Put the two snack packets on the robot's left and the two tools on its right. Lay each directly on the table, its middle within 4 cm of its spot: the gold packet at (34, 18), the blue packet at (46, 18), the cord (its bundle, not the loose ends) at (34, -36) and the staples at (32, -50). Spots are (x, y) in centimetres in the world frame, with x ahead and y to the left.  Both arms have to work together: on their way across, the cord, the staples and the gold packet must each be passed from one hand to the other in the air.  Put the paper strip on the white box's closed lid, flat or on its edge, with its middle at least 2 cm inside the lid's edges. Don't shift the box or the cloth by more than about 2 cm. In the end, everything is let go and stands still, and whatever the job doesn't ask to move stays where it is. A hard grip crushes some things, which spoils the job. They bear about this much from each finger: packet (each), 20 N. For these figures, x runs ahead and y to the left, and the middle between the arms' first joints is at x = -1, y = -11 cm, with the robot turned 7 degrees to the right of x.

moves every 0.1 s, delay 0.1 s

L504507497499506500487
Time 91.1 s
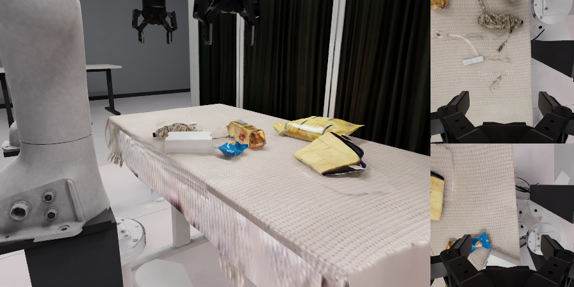C517 R505503413498600500411499455085e399415362 L449501527499600500411499455085e345415473

L507514494497512501487
L516528488494521502490
L521536486492529502500
L525542483491533502500
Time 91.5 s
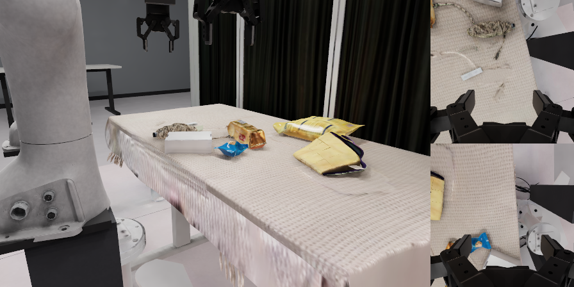C517 R505503413498600500411499455085e399415362 L452509524496600496402495480072e350413478

L525542482491535503500
L526542482491536503500
L527543482490536503500
L526542483490536503500
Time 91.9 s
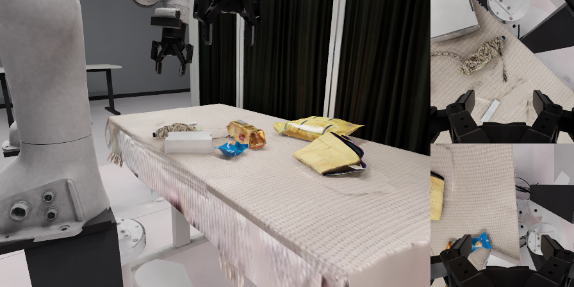C517 R505503413498600500411499455085e399415362 L462527515486598487407491535072e371408490

L525542483491536503500
L523537485491535502500
L519534487491535503500
L515527490493526502500
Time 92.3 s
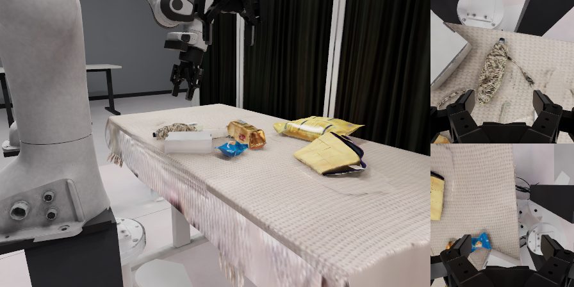C517 R505503413498600500411499455085e399415362 L471545508474595485441496580072e395410494

L513524490495518502500
L509522492497509500500
L506522494
L502513497
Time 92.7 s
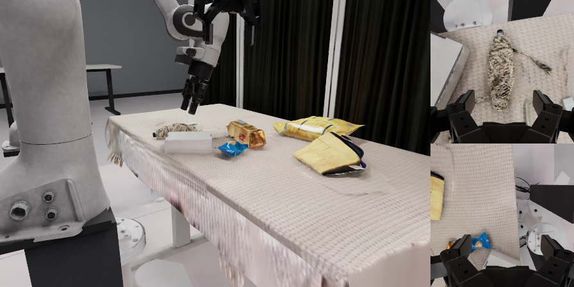C517 R505503413498600500411499455085e399415362 L475555504468594486460500592072e408415494

L501503498
L501498499
hold
hold
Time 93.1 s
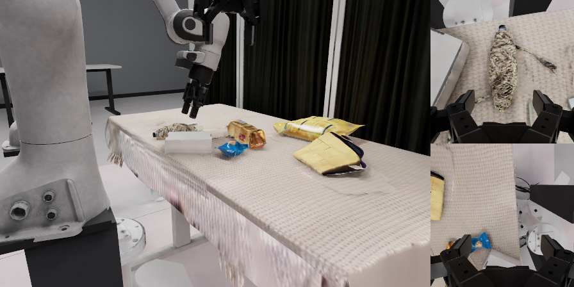C517 R505503413498600500411499455085e399415362 L476557504469594486460500592072e410416494

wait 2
L497510498
L494521497
L493528497500501500500
L493527497
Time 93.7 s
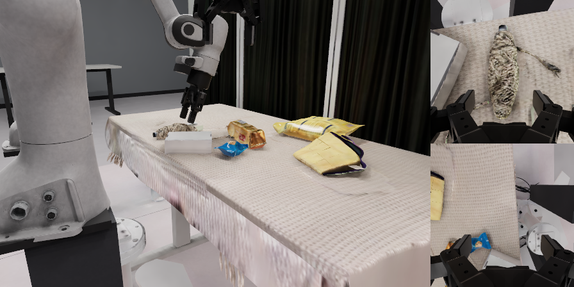C517 R505503413498600500411499455085e399415362 L473563503468594486461500592072e413417495

L496517498500501500460
L498510498500500499460
L500503500500500499460
L500501500500500500460
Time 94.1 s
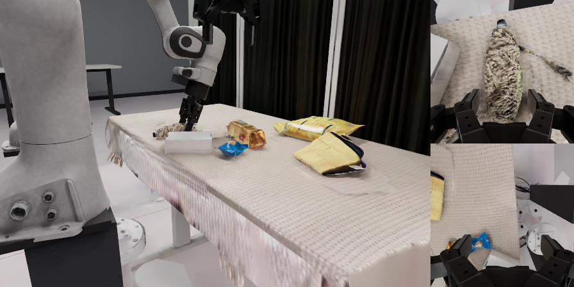C517 R505503413498600500411499455085e399415362 L472569502468594486461500592055e417419495

L500500500500500500460
L500500500501500500460
L500501500501500500462
L500501500501500500462
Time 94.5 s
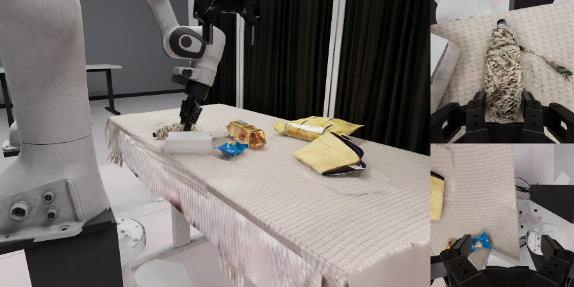C517 R505503413498600500411499455085e399415362 L472569502468594486461500592038e417419495

L500501501500500500462
hold
L500489501
L500478501
L501460499
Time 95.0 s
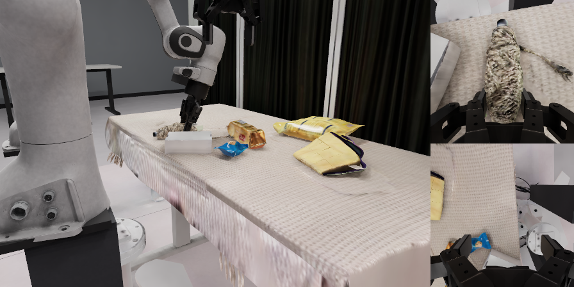C517 R505503413498600500411499455085e399415362 L472567502468594487461500592038e415418495

L501451497
L506462489500497500490
L512476482500493500490
L514490480500480501490
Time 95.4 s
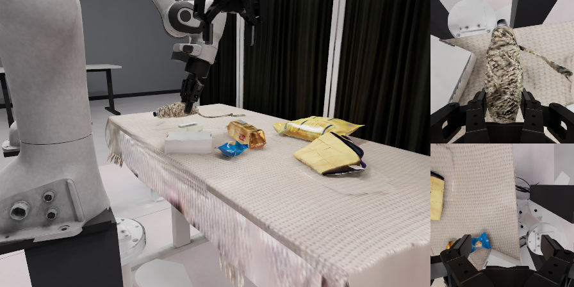C517 R505503413498600500411499455085e399415362 L474551499469594486458500591038e404413493

L512493485500469501490
R500506510503500501487 L511493487499464500490
R499511521505500502487 L512493483499462499490
R499523540510500505491 L514494478499461499490
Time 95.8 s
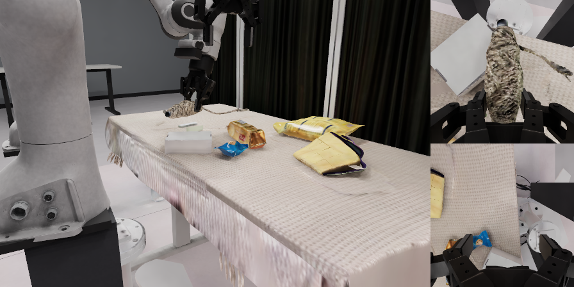C517 R504504415497600503411499455077e401415362 L480549493478594473421499561038e403413493

R499530552513500507500 L516495477500461500490
R499535560516500507500 L518496475500461500490
R499535561517501507500 L519496474500461499490
R498535558516501507500 L517496475500463499490
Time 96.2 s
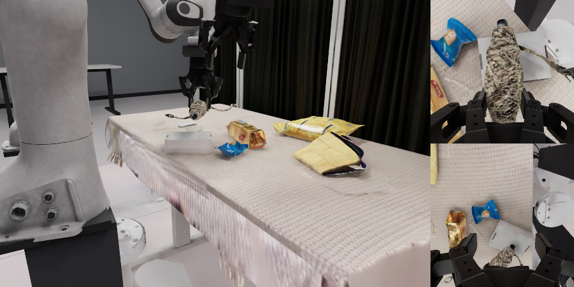C517 R503516437488597523410499455072e416410367 L487547483498594466400499504038e400412491

R498536554515500507500 L516496477500465499490
R499530538509500504500 L513496482500474499490
R499523523 L509497487500483499490
R499509508 L503498495499492500490
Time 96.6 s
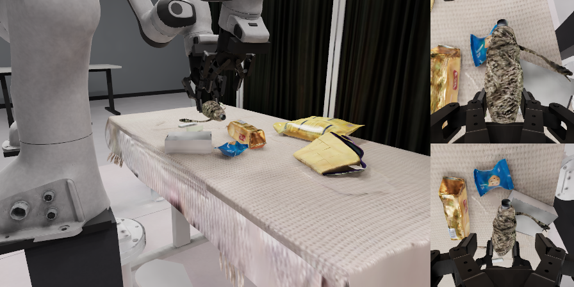C517 R502531456481591538410499456072e433408377 L493546475514594469408500460038e399411488

R499501503 L501498499
L500498499
L500498499
L500498499
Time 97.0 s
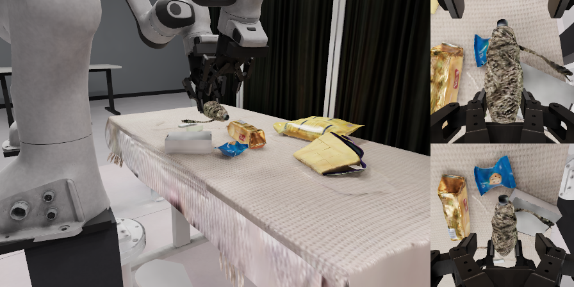C517 R502532458481590538410500456072e435408378 L494546474515594469410500456038e398411488

L500498499
L501498499
hold
hold
hold
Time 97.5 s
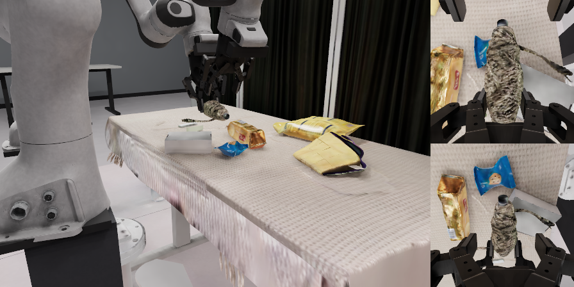C517 R502532458481590538410500456072e435408379 L494546474515594469410500456038e398411488

hold
R499508503
R498515506
R497525511
R496528514
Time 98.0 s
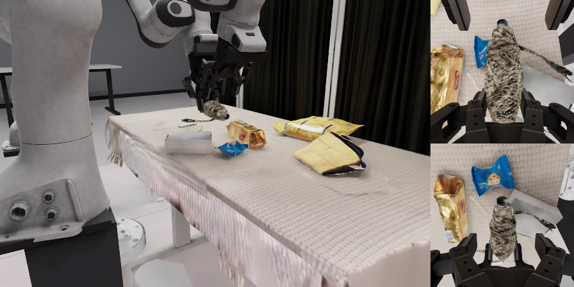C517 R501536459481590538410499456072e437408381 L494546474515594469410500456038e398411488

R497523513
R498517510
R500510506500500499460
R500507504500500499460
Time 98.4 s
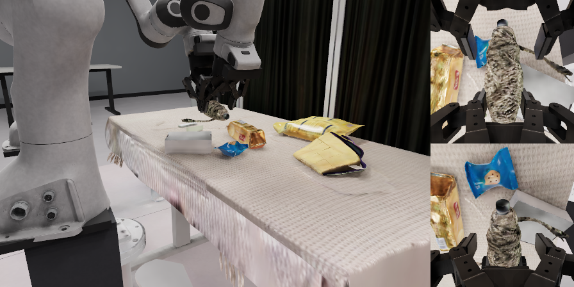C517 R499545463481591538410500456068e443409388 L494546474515594469410500456038e398411488

R500504503500500500460
R500502502500500500460
R501501502500500500460
R500501501500500500460
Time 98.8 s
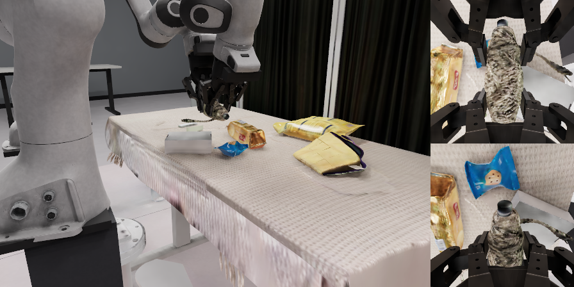C517 R500546463481591538410500456038e443409389 L494546474515594469410500456038e398411488

R500501501500500500464
R500501501500500500464
R500501501500500500464
hold
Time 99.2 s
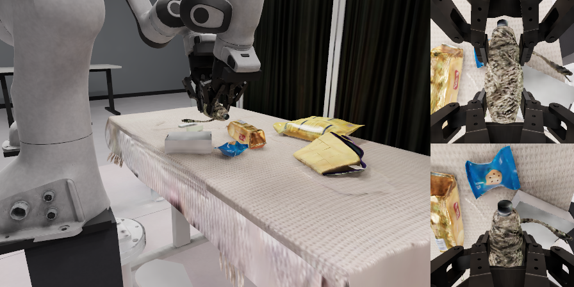C517 R500546463481591538410500456036e443409389 L494546474515594469410500456038e398411488

hold
L500499500500500500524
L500499500500500500524
L500499500500500500524
L499500500500500500518
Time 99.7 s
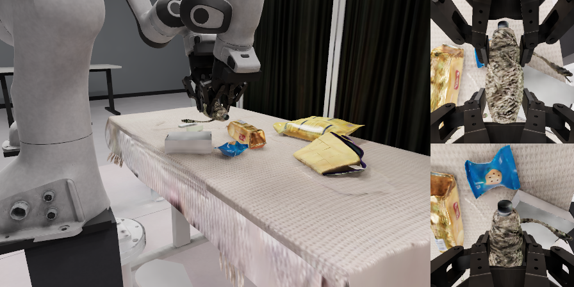C517 R499546463481591538410500456036e444410390 L494546474516594469410500456048e398411488

R501498500 L496491504500500501509
R501498500 L494481507
R503499489500506500490 L493466515
R505499479500512500490 L490462519
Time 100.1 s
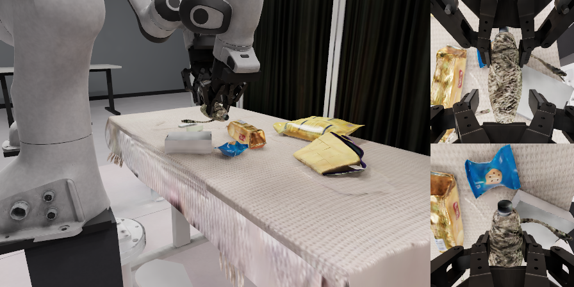C517 R500546463482591538409500459036e442409388 L493538477516594469410500456062e392410488

R509499459500522500490 L489478529501507501484
R511499448500530500490 L490494534501515501484
R512501440500534499490 L492514549500526501487
R511501441500536499490 L494520558500535500500
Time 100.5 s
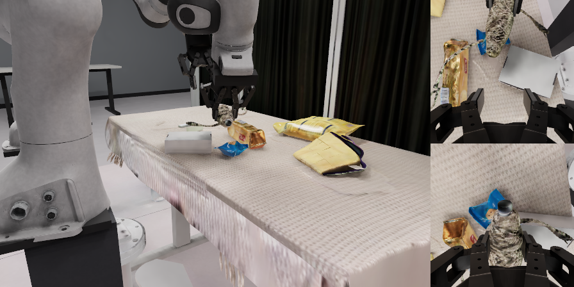C517 R505546445497591542400499494036e438408381 L489532488510594468404501472048e387409491

R509504454500533499490 L493524565499536501500
R508506465500529499490 L493525563500535501500
R507516475500516500490 L493525562500535501500
R506524476499504500490 L492525563500535501500
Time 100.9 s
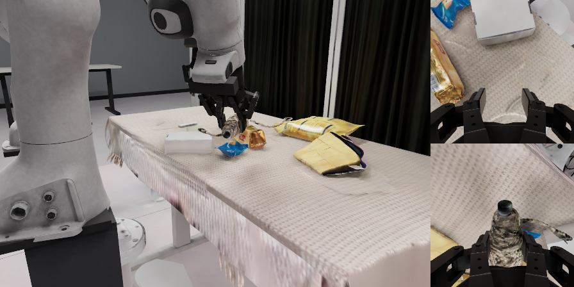C517 R508548426517591539408500539036e434408377 L486542515492594467403501526046e402413498

R506536485 L492526560500536501500
R505541497 L492527555500537501500
R502535505 L492529540500526501500
R502525502 L491530532500515501500
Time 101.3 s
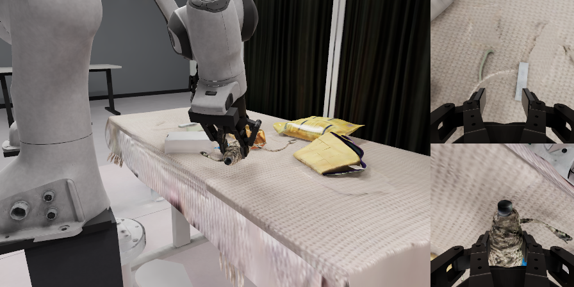C517 R509563421516591538409499541036e448410388 L483553539476594475429500571046e416420505

R502510500 L491528517500507500500
R501507499 L492526505
R501505500501499500526 L497515498
R502502501501499500526 L499505499
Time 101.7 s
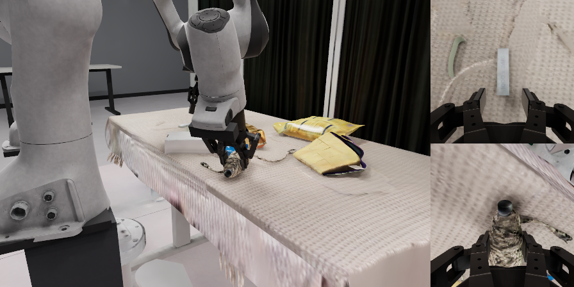C517 R509569421517591538409500540036e454413394 L479565544473594478436500577046e422425509

R501500500500500500526 L500498501
R501500499499500500519
R500501500500500500510 L498501500
hold
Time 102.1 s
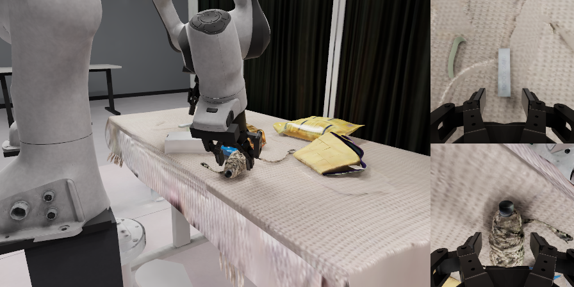C517 R509569421517591539409500540061e455413394 L479564544473594478436500577046e422425509

hold
hold
hold
hold
R500491498 L498507499
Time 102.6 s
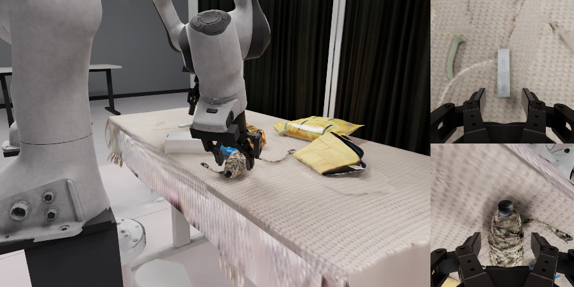C517 R509569421517591539409500540062e454413394 L479564544473594478437500577046e422426509

R499482496 L496513497
R496466493 L496516496
R493458491 L497513496
R494464493 L499507497
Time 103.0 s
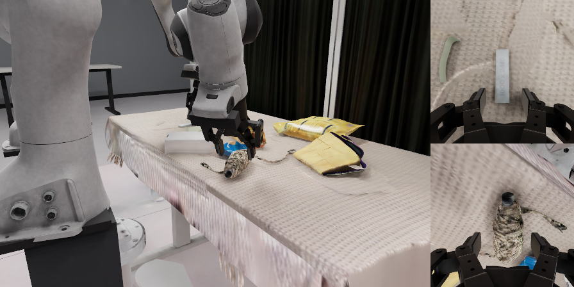C517 R509560419517591539409500541062e446410386 L478570544473594478437500577046e423427510

R495475495 L499505498
R497492496 L500502498500500500460
R499498499 L500501499500500500460
L501500499500500500460
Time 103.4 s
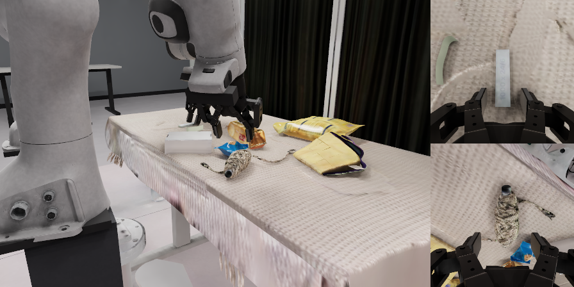C517 R508551417517591539409500541062e433408373 L477571543473594478437500577038e424428510

L501500500500500500466
L500500500500500500475
L499500500500500500481
L500500500500500500481
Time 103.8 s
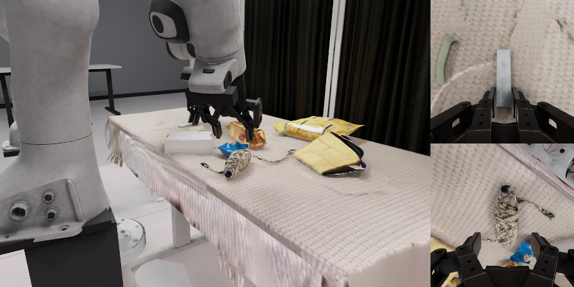C517 R508551417517591539409500540062e434408373 L477571543473594478437500577019e424427510

L500500500500500500481
hold
L500489500
L500478500
L501462495
L502456490
R499497508500495500484 L506466477500492500490
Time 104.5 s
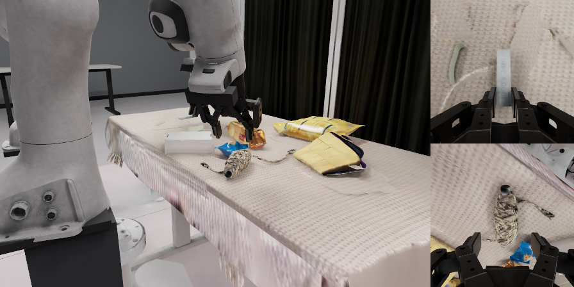C517 R508551417517591539409500540062e434408374 L478561542473594478437500577019e419423508

R499494517500490500484 L509479467500483500490
R500488534500481500488 L514490452499472500490
R500485544500475500500 L518491444500464500490
R500483552500471500500 L521491436500464499490
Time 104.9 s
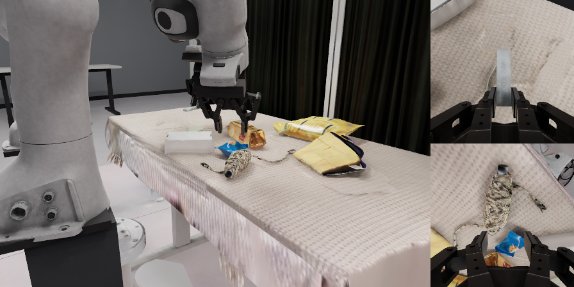C517 R507548428508590542402500519046e434408375 L483552527481594471415499552019e412418503

R500485553499468500500 L520493434500465499490
R500488548499468501500 L521495434500464499490
R501490541499470501500 L521495436500464499490
R501495531500479500500 L520494438500467499490
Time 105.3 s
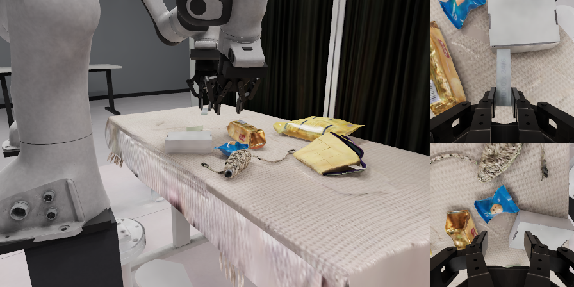C517 R506541452486591540406500466046e439408382 L493549496502594465400499492019e406414494

R500498528500488500500 L519495441500468499490
R497506521500495500500 L515496457500476500490
R498511517 L510497471500485500490
R501508507 L504498491500492500490
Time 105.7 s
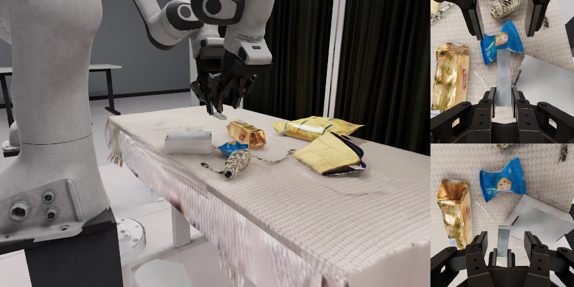C517 R505542461481591538410500456046e444409388 L498548477513594469408500460019e404413489

R501502502 L502499498
R501497499
R501498498 L501498499
L501498499
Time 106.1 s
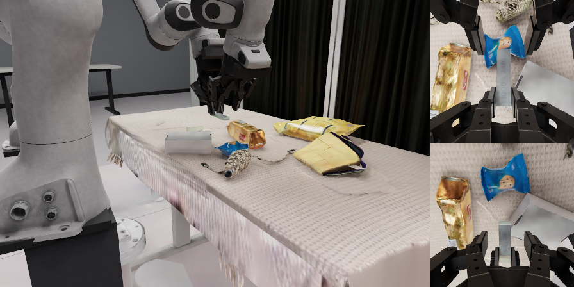C517 R505543463481591538410500456046e445410390 L499548476515594470410500456019e404413488

L501498499
hold
hold
hold
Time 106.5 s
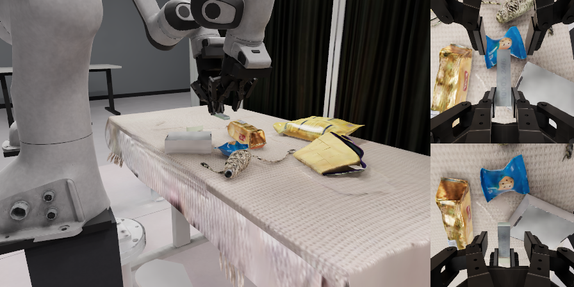C517 R506544462481591538410500456046e445410390 L499548476515594469410500456019e404413488

hold
R499507503
R498514507
R499516508500500500460
R500512507500500499460
R501503503500500499460
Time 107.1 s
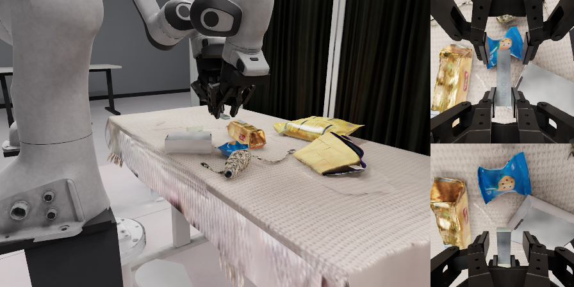C517 R505548464481591538410499456038e448411393 L499548476515594469410500456019e404413488

R500501501500500500467
R500501501500500500476
R500501501500500500482
R500501501500500500482
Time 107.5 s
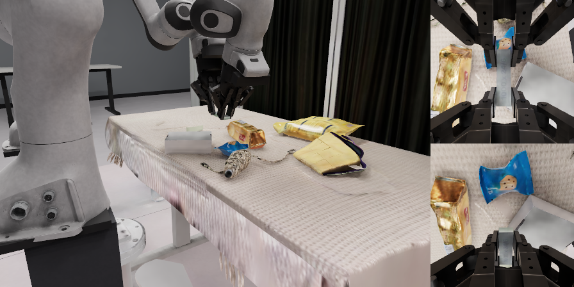C517 R505548465481591538410500456018e448411394 L499548476515594469410500456019e404413488

R500501500500500500482 L500500500500500500519
L500500500500500500519
L500500500500500500519
L500500500500500500512
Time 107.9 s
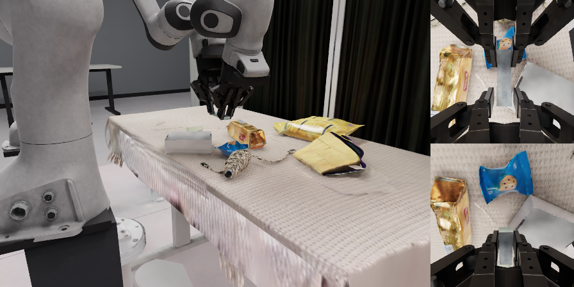C517 R505549465481591538410500456018e448411394 L499548476515594469410500456030e403413488

R504500490 L499492501
R507500479 L499483502
R514501456 L500484498501505500539
R517500443 L502493494503510500539
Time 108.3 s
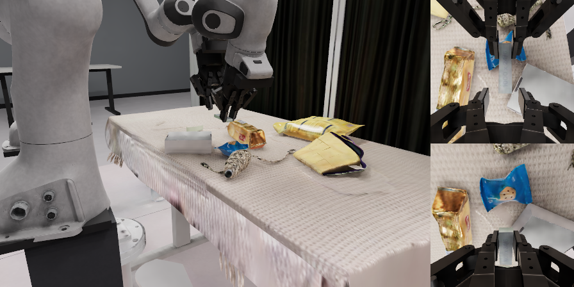C517 R507549459482591538410500456018e448411392 L499543476515594469410501457039e401412488

R519501434 L506504489507521500537
R519502434 L508505488509530499528
R519502435 L511507485510534499519
R519502435 L512510483511537498511
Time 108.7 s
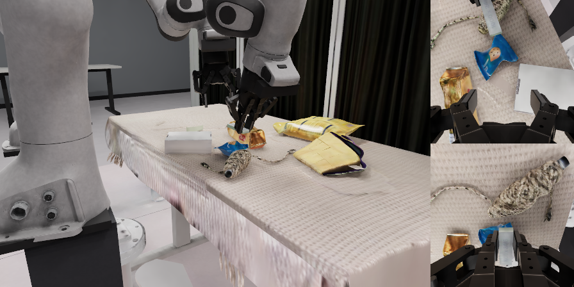C517 R516550431482591538410500456018e449410385 L501543471507597475400505492071e404413487

R519502436 L513514479512538498500
R520503436 L514516478512538498500
R519511440 L512515484511536499500
R518518445 L511514487510534499500
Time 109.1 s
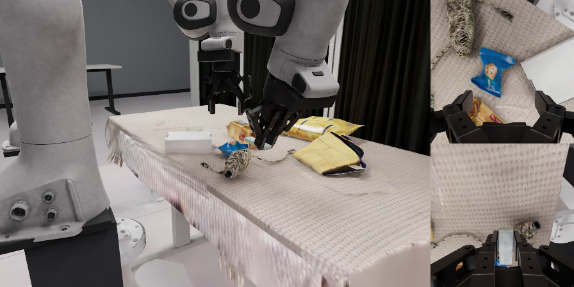C517 R524552404482591538410501456018e453411380 L506549462500599490414505550077e412417484

R510530468 L509514489507524499500
R505537488 L508516488505514499500
R500534502 L507522491502506499500
R501526501 L506525494
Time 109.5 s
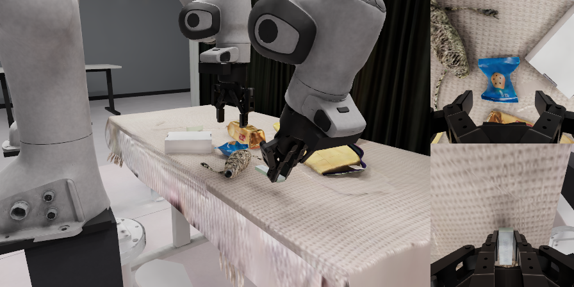C517 R528567391481591537411499455018e467416384 L509556456500600500434500575077e420421481

R502513500 L503516499
R501508499 L502504500
R501504500500500500520 L502497500
R501501500500500500520
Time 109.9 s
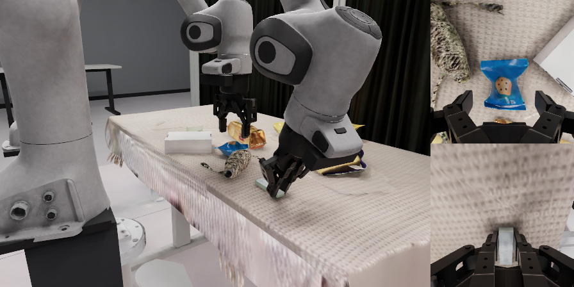C517 R528571391481591538410500455018e472419386 L510560455500600499434501575077e423424481

R501500500500500500520
R499500500500500500512
hold
hold
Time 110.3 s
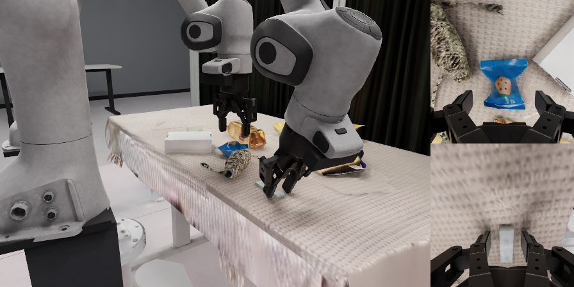C517 R528571392481591538411500455038e472419386 L510560455500600499434500575077e423424481

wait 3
R501491498 L500510500
R502482496 L500521500
R502466493 L500529500
R502458491 L500527501
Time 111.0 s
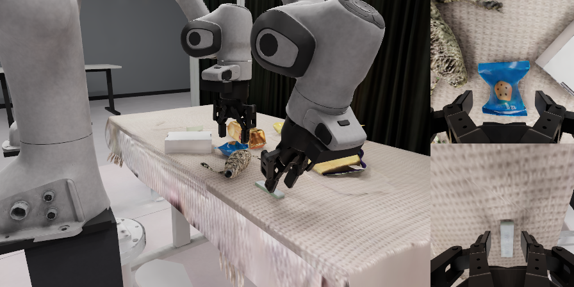C517 R529566391482591538410500455038e468417384 L510566455500600499434500575077e426426480

R502464492 L501516501
R501476495 L501509501501499500500
R499493498 L501503501501499500486
L500501501500500500486
